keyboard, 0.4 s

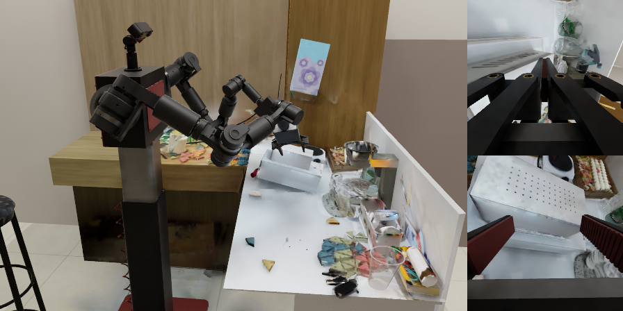R 256 564 1591, 28 71 65, 96 -22 -17, 86. L 276 534 1701, 69 68 -27, 67 -73 -13, 0. Camera 745, 0 34 94, 100 0 0

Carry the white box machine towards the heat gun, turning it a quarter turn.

R> a2 f12 s2 i1 e2 j3 x1 L> d6 f7 w16 e2 j3
